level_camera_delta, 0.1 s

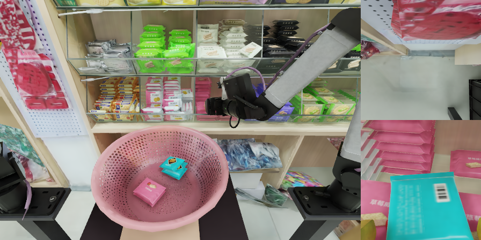R 151 331 602, -18 39 90, 98 0 19, 73. L -577 108 518, -1 88 48, 100 1 1, 94. Camera 415, 0 56 83, 100 1 0

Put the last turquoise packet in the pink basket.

R500500500500500500495 L500500500
